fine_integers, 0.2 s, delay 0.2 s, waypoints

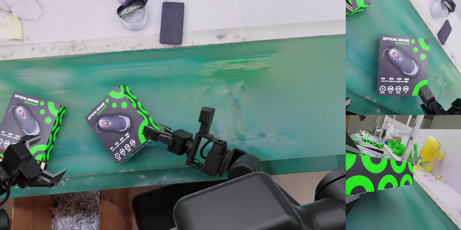R 308 78 90, 65 73 -23, 15 -42 -90, 57. L 308 340 172, 27 -65 -71, -92 -38 0, 107. Camera 158 56 1080, 17 -5 -98, -29 -96 0
30781,7823,9036,-18483,3086,-7955,5709,30804,33994,17228,21424,-14265,8710,10660

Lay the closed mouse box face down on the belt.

30613,7123,12556,-18950,1188,-9459,1542,30787,34027,17237,21477,-14271,8583,10636
